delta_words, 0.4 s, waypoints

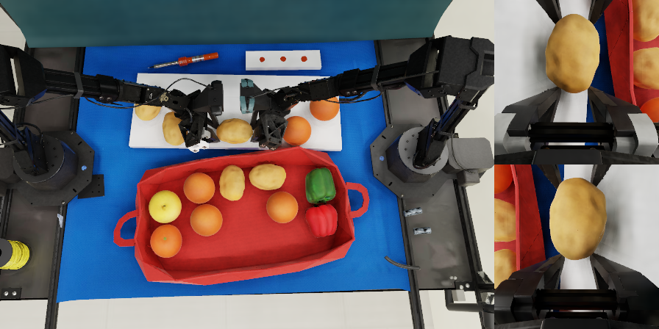R 15 928 377, -54 83 -13, -2 14 99, 34. L -78 924 374, 56 82 -8, 4 -13 -99, 35. Camera 977, 0 95 30, 100 0 0

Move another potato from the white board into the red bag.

R left 6 up 48 tipaway 1 ccw 1 tipleft 2 open 1 L right 5 up 48 away 1 tipaway 1 cw 1 tipright 2 close 1
